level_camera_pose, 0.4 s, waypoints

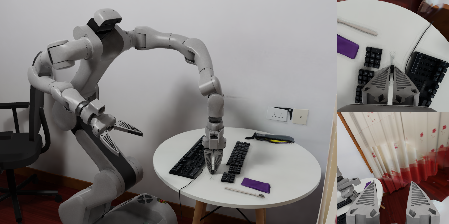R -148 597 1286, 77 35 -54, -63 28 -72, 119. L 202 824 1487, 0 100 0, -99 0 15, 13. Base. Camera 842, 0 34 94, 100 0 0
R463649572577535446437528428119 L551706622500600500401500515013 B500500500

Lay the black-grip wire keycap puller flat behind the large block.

R463649572577534446437528428119 L551706622501600500401501515004
